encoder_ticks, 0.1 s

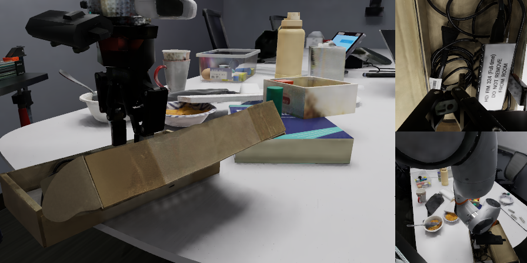R joints -40 35 10 -133 -15 164 -58, 430 -217 51, -3 5 -100, -64 77 6, 58. Camera 505 -665 210, 4 95 -30, 100 -4 0
1591,2447,2160,533,1873,3920,1391,58

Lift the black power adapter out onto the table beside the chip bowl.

1648,2443,2155,551,1884,3913,1459,57
